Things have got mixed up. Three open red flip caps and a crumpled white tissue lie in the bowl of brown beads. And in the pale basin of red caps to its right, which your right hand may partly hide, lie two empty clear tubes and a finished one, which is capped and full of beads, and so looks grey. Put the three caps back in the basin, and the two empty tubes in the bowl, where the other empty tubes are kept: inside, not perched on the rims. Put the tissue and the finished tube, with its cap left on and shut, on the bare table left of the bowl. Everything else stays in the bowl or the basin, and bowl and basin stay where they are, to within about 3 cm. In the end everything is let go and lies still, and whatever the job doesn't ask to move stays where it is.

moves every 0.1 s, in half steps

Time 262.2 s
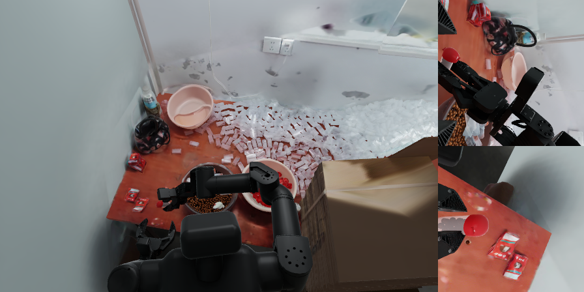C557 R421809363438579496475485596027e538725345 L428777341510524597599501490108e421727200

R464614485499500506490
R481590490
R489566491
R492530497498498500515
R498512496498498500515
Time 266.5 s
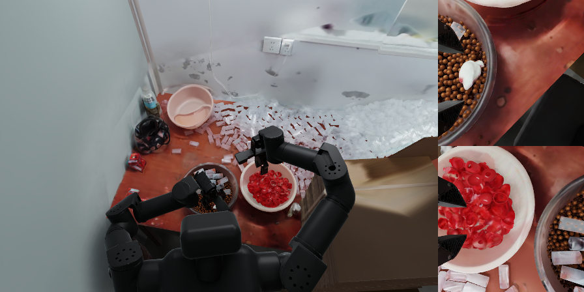C557 R542785400507600497462506592040e584686336 L487800362510599502417510445067e402745323

L513504515494514517500e537462549
L507500509e508474523
L495498509
L496500502
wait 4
L500526500499498510500
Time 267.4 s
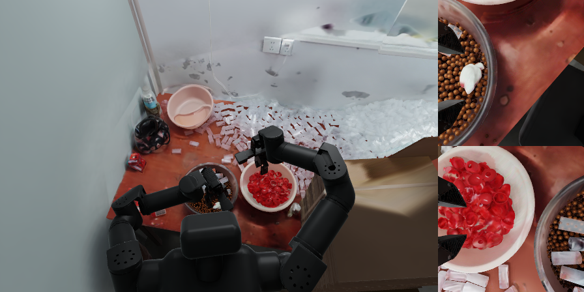C557 R542785400507600497462506592040e584686336 L488801363504600500415504448066e407741329

L502552500500498520500
L506558495500500516500
L502550496499500508500e517486514
L500530498498500502460e504476518
L498508502500502502460
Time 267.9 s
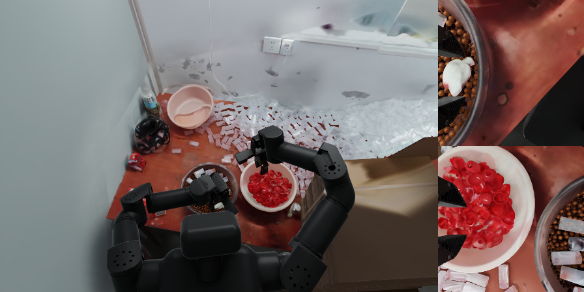C557 R542785400507600497462506592040e584686336 L489811363495600500415496448048e412740331

L500498504502500500460
L502500500500500500461
L502500500500500500472
L502500500500500500480
L502500500500500500481
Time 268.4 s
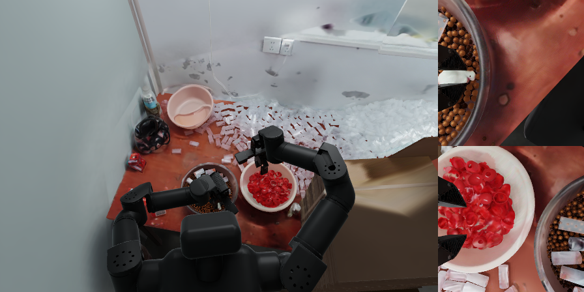C557 R542785400507600497462506592040e584686336 L489811363495600500415496448019e411739332

L502500500500500500481
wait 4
L488470505500496500490
L479442510500492502490
L445428529504488500490
L415434540504486500490e428440505
L390450549502484502490e417434498
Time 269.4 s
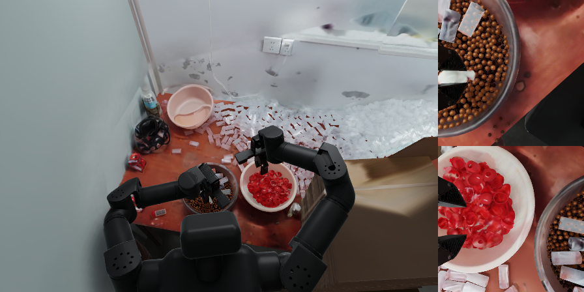C557 R542785400507600497462506592040e584686336 L475798368494600499420495440018e401732332

L387460555506484503490
L382478552504484504490
L384484549502486502490
L380498552502484502490e441464472
L380508552504484502490e449468471
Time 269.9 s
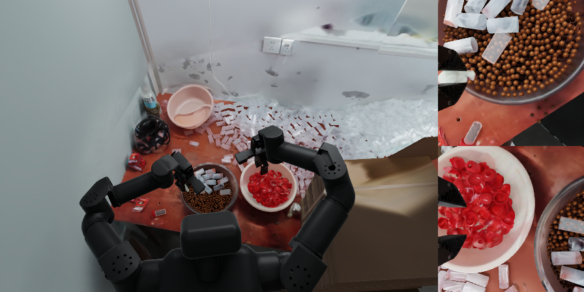C557 R542785400507600497462506592040e584686336 L446795381492600501429495430018e385723326

L384532547504484504490
L393554540502484502490
L412586529500486502490
L428608519498488502490
L456614504498492502490
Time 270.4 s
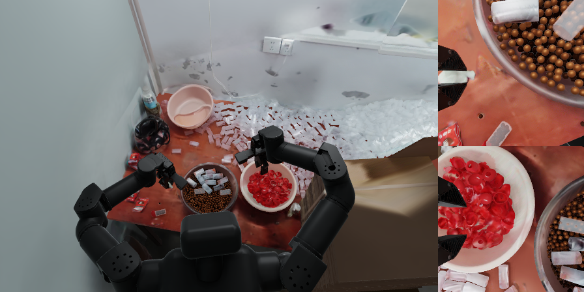C557 R542785400507600497462506592040e584686336 L424813391490599503438497422018e381724322

L474610501498494502490
L491586495
L493564493
L500534496500500500526e510522497
L499514494498500500526e503516494
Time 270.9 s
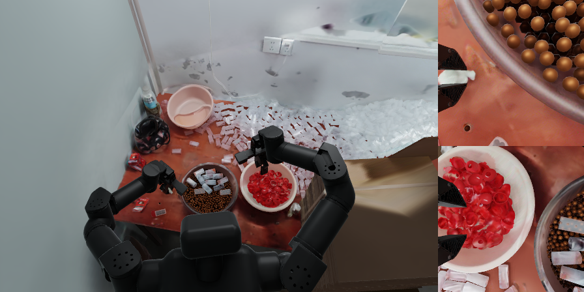C557 R542785400507600497462506592040e584686336 L421829391489599503439496421027e386731322

L502504496498500500522
L502502500500500500509
hold
hold
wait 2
L500476498500500500505
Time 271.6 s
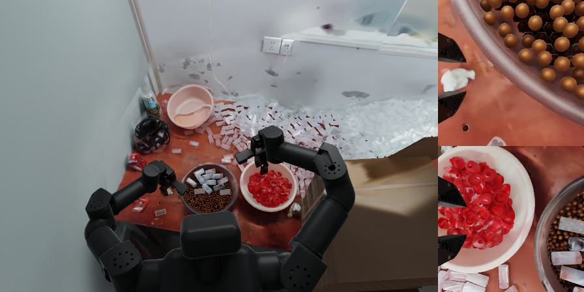C557 R542785400507600497462506592040e584686336 L421829391489599502439495421043e385731322

L498450498500500500505
L490420499502500500512
L484402498502500500510
L473398495502500498514
L467400491502500498510
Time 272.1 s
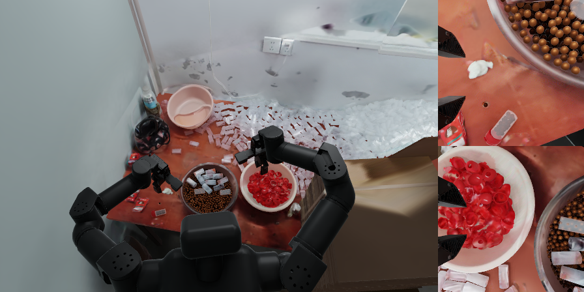C557 R542785400507600497462506592040e584686336 L418811388490599501440495421056e378725318

L467418491502500500512
L475434494502502500508
L487464495502502500505
L496484502
hold
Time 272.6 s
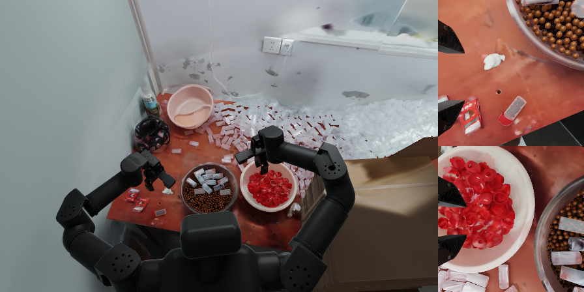C557 R542785400507600497462506592040e584686336 L413798387490599502439496421067e372719314

hold
hold
hold
hold
hold
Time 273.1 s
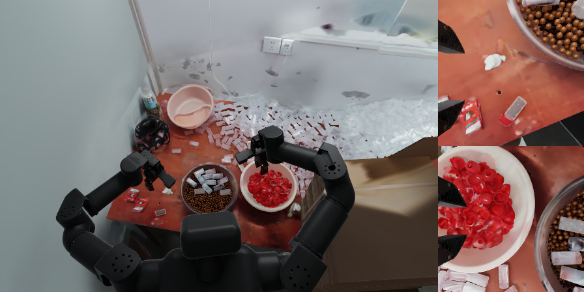C557 R542785400507600497462506592040e584686336 L413798387490599503439496421067e372719314

hold
hold
hold
hold
hold
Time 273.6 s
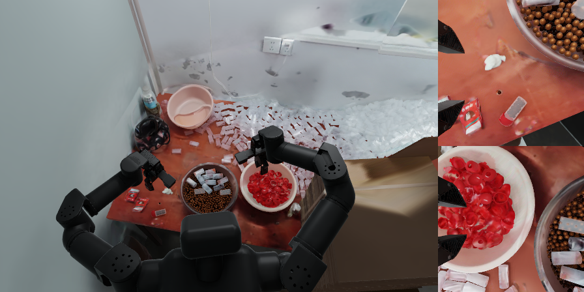C557 R542785400507600497462506592040e584686336 L413798387490599503439496421067e372719314

hold
hold
hold
hold
hold
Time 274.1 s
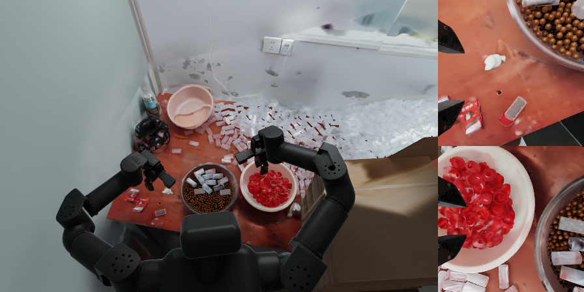C557 R542785400507600497462506592040e584686336 L413798387490599503439496421067e372719314

done
